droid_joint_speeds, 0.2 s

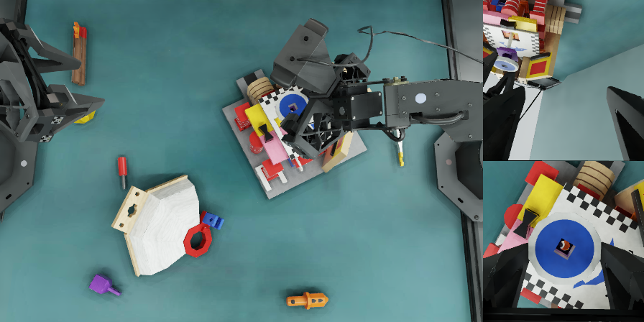R joints 0 -8 28 -24 46 44, 60 -87 160, 28 40 -87, 84 -55 2, 53. L joints -1 -43 36 18 61 138, 47 206 280, 23 -58 -78, 83 54 -15, 62. Camera -158 14 784, 21 -3 -98, 0 -100 3

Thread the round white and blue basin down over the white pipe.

[-0.01, -0.02, 0.04, 0.06, -0.09, -0.05, 0.83, 0.00, 0.00, 0.00, 0.00, 0.00, 0.00, 0.15]
